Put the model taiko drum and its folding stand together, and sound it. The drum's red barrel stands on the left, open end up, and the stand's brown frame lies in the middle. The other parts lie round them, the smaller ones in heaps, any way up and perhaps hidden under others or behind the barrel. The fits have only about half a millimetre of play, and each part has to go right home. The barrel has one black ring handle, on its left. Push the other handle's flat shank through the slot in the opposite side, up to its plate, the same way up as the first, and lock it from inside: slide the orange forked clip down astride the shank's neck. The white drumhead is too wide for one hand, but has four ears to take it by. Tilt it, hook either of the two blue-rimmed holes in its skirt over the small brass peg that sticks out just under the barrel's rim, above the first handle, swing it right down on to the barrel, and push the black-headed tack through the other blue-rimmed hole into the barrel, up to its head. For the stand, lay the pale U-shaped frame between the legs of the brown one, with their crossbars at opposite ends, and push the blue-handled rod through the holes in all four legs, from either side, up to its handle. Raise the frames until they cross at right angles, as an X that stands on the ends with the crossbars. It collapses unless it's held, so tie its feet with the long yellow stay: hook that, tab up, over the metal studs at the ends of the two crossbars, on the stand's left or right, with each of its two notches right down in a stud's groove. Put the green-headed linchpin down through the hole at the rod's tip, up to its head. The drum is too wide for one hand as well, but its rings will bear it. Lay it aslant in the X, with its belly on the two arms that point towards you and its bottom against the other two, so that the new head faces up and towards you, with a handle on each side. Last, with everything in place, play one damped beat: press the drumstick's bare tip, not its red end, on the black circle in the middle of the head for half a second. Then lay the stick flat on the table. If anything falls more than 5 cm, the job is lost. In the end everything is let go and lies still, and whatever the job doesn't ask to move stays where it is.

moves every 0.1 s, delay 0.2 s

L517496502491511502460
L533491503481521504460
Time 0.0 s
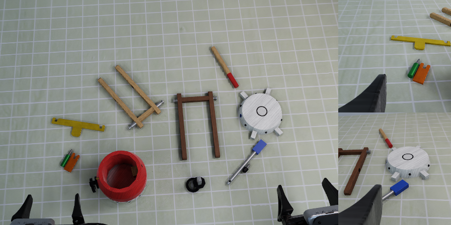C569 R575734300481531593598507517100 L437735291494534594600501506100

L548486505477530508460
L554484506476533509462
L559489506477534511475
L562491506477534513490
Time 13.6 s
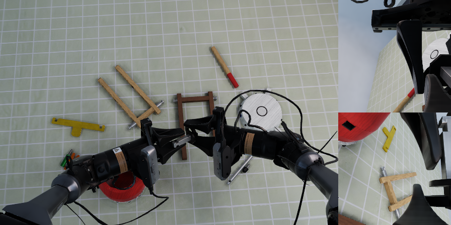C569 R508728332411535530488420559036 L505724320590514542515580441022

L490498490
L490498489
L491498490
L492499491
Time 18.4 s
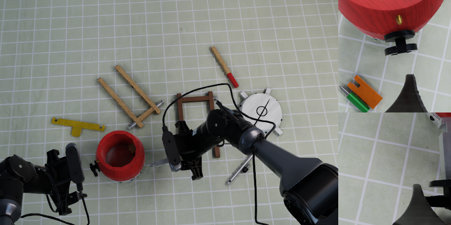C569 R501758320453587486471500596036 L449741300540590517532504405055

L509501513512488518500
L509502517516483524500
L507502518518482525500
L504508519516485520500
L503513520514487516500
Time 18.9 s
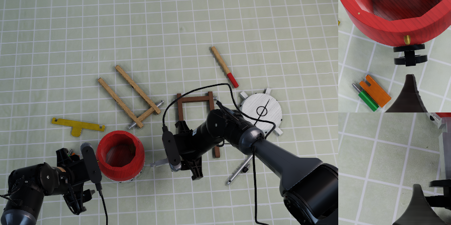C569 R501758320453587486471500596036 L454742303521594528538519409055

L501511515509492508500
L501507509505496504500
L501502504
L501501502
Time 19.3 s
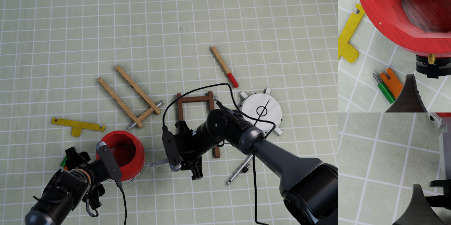C569 R501758320453587486471500596036 L455746308500592540544536418055

hold
hold
hold
hold
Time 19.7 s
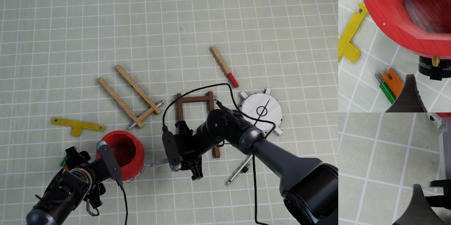C569 R501758320453587486471500596036 L455746308499591541545537419055

hold
hold
hold
L500506502
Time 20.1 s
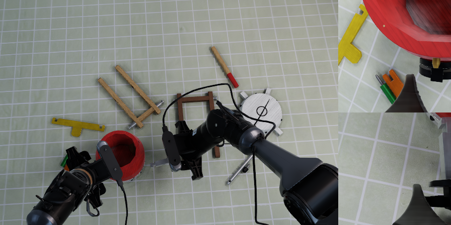C569 R501758320453587486471500596036 L455747308499591542544538419055

L500510505
L500513506
L499511506
L499507504
L498506504
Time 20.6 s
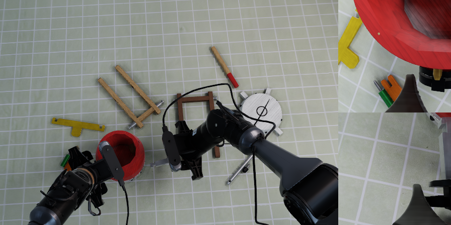C569 R501758320453587486471500596036 L456750309500591542543538418055

L498506504
L498508504
L498508504
L498507504
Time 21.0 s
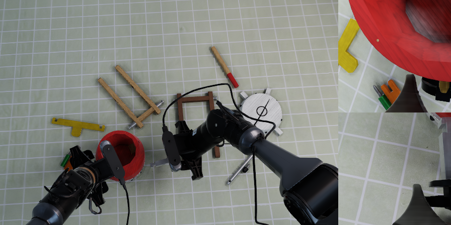C569 R501758320453587486471500596036 L456752310500591542543538418055

L498504503
L498502501
L497501501
L497500500
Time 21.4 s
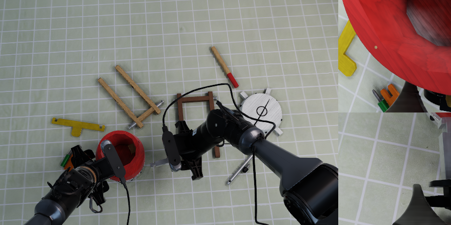C569 R501758320453587486471500596036 L456754311500591542543538418055

L497500501
L498500500
hold
hold
hold
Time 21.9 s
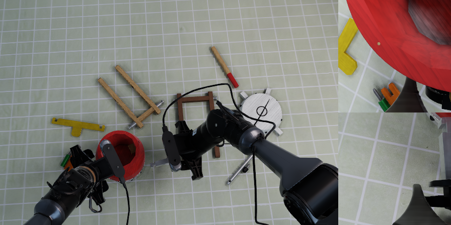C569 R501758320453587486471500596036 L456754312499591542544538419055

L499500500500500500460
L500500500500501500460
L500500500500501500460
L500500500500501500462
L500500500500500500462
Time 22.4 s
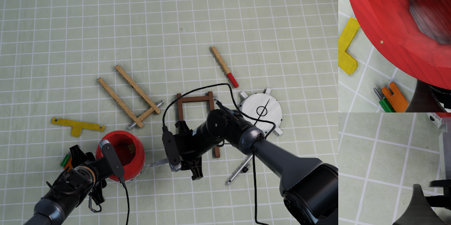C569 R501758320453587486471500596036 L456754312499591542544538419039

L500500500500500500462
L500499500
L500497500
L500496499
L500494499
L499494496500506500490
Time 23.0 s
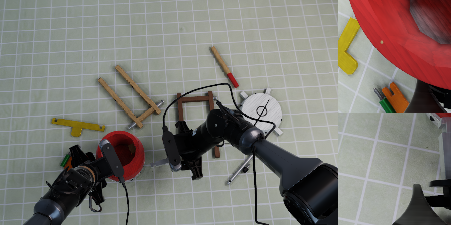C569 R501758320453587486471500596036 L456754312500591542544538419039

L498494493501511500490
L498494490501515499490
L499494490501516499490
L500495491502517499490
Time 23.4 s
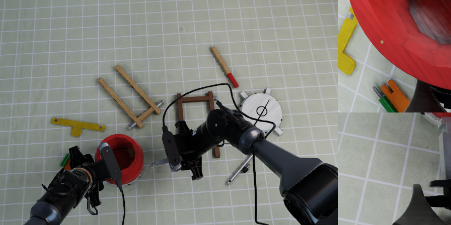C569 R501758320453587486471500596036 L454753309502591541537537415039

L501496492502516499490
L502496496502511499490
L502497496502511499490
L502497496502511499490
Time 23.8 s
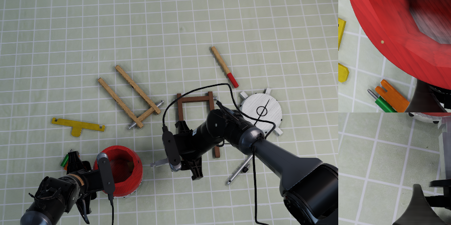C569 R501758320453587486471500596036 L453753305509592539522537410039

L502497495502511499490
L502498497501507499490
L502500499501504499490
L502501500
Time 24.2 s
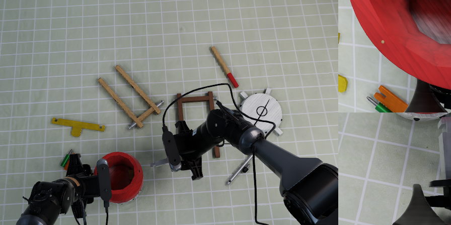C569 R501758320453587486471500596036 L452754303514591538511537408039

L502502500
L502502500
L502502499
L502501499
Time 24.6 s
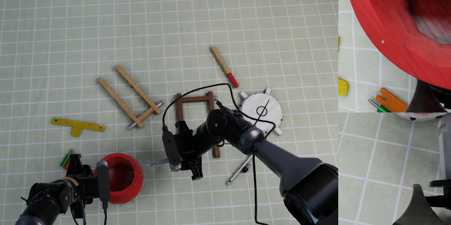C569 R501758320453587486471500596036 L452754304515591539510538408039

L502501499
L502501499
L502501499
L501501499
L501501499
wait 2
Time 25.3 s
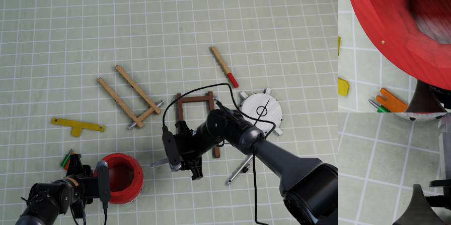C569 R501758320453587486471500596036 L452754304515591539510538408038

hold
L501501499500500500514
L501501499500500500514
L501501500500500500512
L499499502
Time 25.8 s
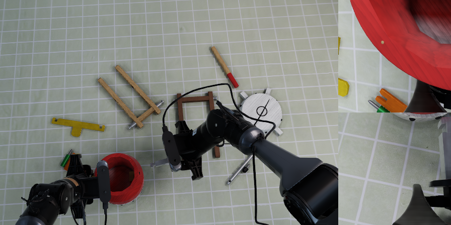C569 R501758320453587486471500596036 L453754303515591539509538408045

L499498503
L499498503
L498490500
L497483497
L496477494
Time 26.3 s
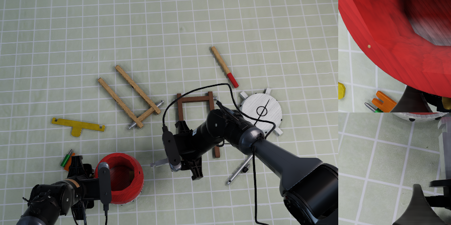C569 R501758320453587486471500596036 L453754303515591539509538408051

L494475493
L495482495
L496489497
L497495499
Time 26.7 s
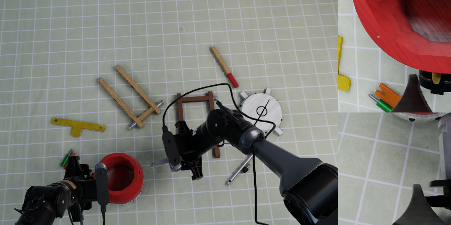C569 R501758320453587486471500596036 L452749301516591539509538408051

L498496500
L498496501
L498496501
L498496501
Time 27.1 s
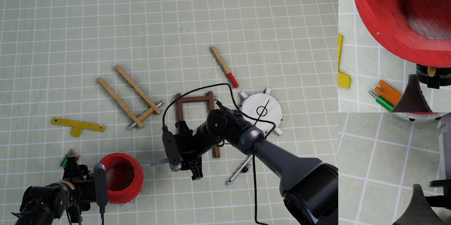C569 R501758320453587486471500596036 L452748300516591539510538408051

L499498501
L499499500
hold
hold
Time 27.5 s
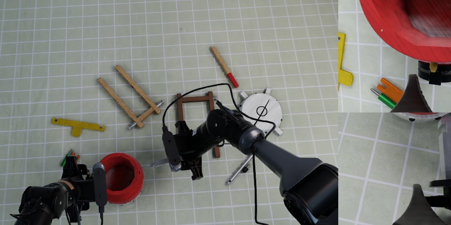C569 R501758320453587486471500596036 L452747300515591539509538408051

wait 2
R503501487500509501490 L496496502490501494500
R506501474500517502490 L492491504480502489500
R501501473500519502490 L492487504473505484505
R493498482502516502490 L493487502470506482505
R492497494502510501490 L497493499479505486500
R496497499502506501490 L501497497489503492500
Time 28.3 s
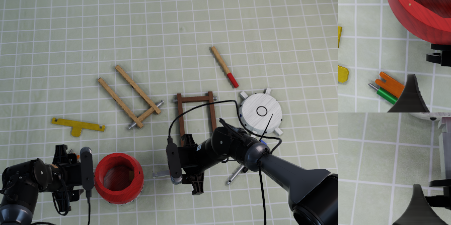C569 R502760312452587490484502599036 L447742304525594521512519403054

R500497501502503501490 L504501496495502496500
R501497502 L504501497498501497500
R501497503 L504502498
R501497503 L504502499
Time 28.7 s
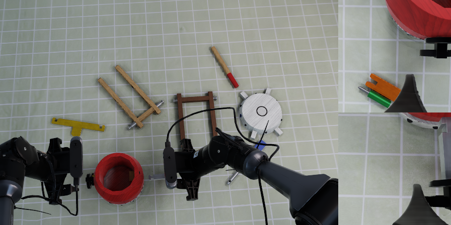C569 R501760310451587493489502599036 L445741304533594509511505401056

R501497502 L503502499
L502502498
L501501498
hold
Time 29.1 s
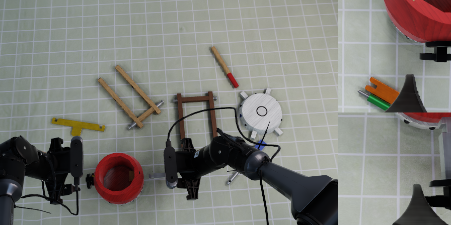C569 R501759311450587495490500600036 L446741304534594508511505401056

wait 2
R497500500 L505507499
R495500501 L510512499
R495500501 L508511501
R494500502 L509511502500500501500
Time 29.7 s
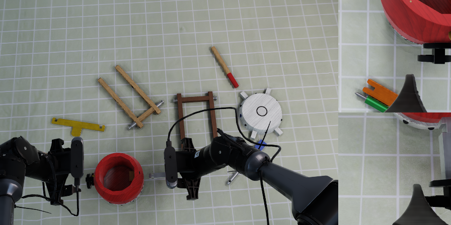C569 R501759311450587495491500600036 L447742303535593507511504401056

R493501502 L508510503
R493501502 L508510503
R495503502 L507509503
R496503502 L507507503
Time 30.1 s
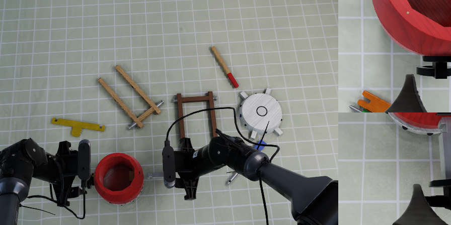C569 R499758311449586495492500600036 L450745303535593506509503400056

R498503502 L508506503
R498503502 L508506503
R498503502 L508506503
R498503502 L505504503
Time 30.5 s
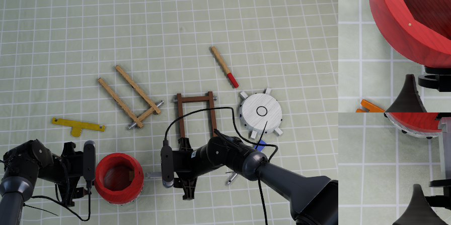C569 R499758311449586495492500600036 L452747303535594506509503400056

R499503501 L503502503
R500502500 L501501502
L501501502
L501501502
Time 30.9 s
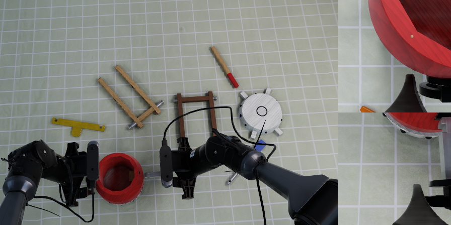C569 R498759311450586495491500600036 L453748303535594506509503400056

L501500503
L501500502
hold
hold
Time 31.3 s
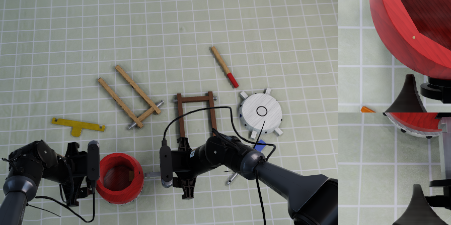C569 R498759311450587495491500600036 L454748304535594506510503401056

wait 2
R498500500 L501500500
R496500500 L503500501
R495500499 L503500501
R495500499
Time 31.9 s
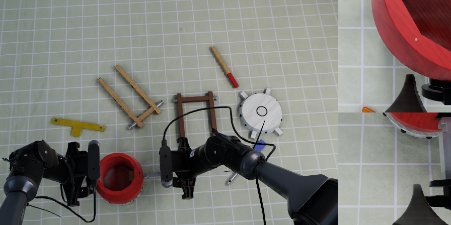C569 R498759311450586495491500600036 L454749304534594507510503401056

R495500500
R495500500
R496500500
R498500500
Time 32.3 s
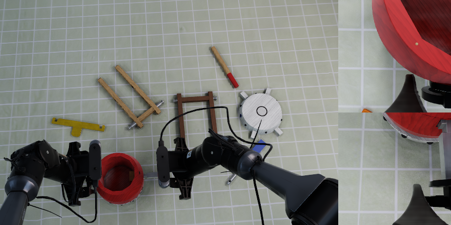C569 R496759311450587495490500600036 L454749304534594507511503401056

hold
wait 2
R496500500
R492499500
R489499500501501500490
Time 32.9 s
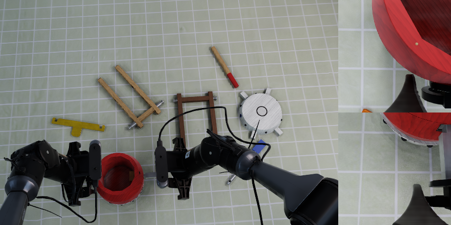C569 R496759311450587495490500600036 L454749304534594507511503401056

R488499500
R488499500
R488499500
R492500500
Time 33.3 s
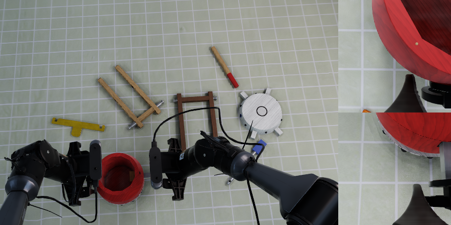C569 R492759311450587496491500600036 L455749304534594507510503401056

R492499500
R492500500
R492499500
R492499500
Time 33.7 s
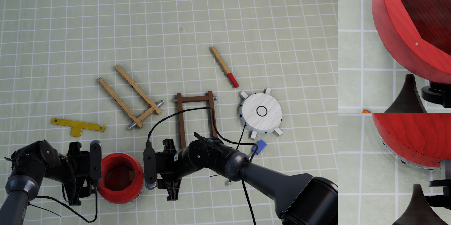C569 R489759311450587496491500600036 L455749304534594507510503401056

R491499500
R492500500
R495500500
R497499500
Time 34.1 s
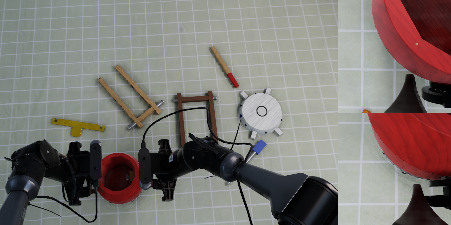C569 R487759311451587496491499600036 L455749304534594507510503401056

R497499500
R497499500
R497499500
R497499500
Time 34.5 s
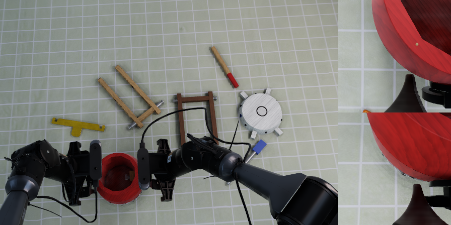C569 R486759311451587496491499600036 L455749304534594507510503401056

R497499500
R498499500
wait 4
R499500500500500501514
R499500499500500501512
R499500500500500501510
